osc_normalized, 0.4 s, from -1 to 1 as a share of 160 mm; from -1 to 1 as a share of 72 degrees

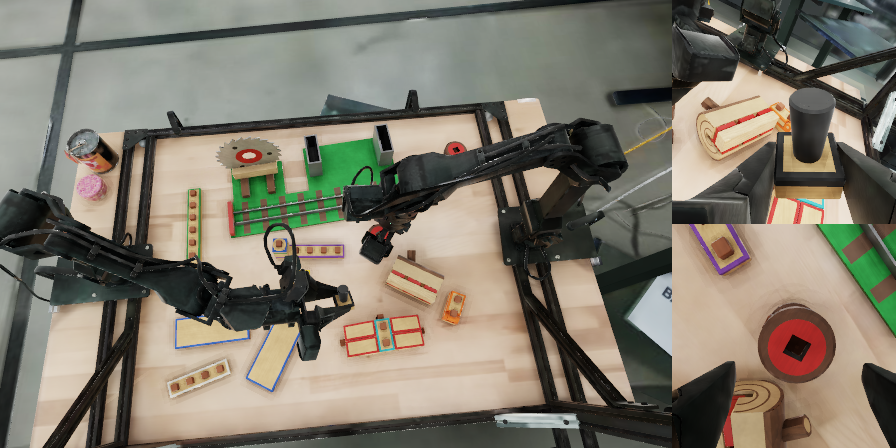R 14 -127 115, 8 11 -99, 82 -57 0, 65. L -141 -22 203, 6 -94 -32, -91 -19 37, 31. Camera -261 -15 890, 36 -2 -93, -9 -100 -2

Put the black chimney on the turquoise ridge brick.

[0.000, 0.000, 0.000, 0.000, 0.000, 0.000, -0.65, -0.339, -0.324, -0.195, -0.075, -0.222, -0.036, 1.00]
